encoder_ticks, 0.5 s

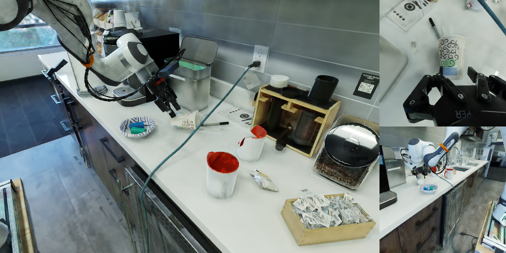R joints 4 28 10 -102 -54 133 -77, 702 67 74, 34 -46 -82, -80 -60 1, 63. Camera 247 -599 512, 53 66 -54, 78 -62 1
2094,2368,2166,883,1435,3557,1168,63

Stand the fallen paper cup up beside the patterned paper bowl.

2093,2403,2155,891,1415,3588,1179,63
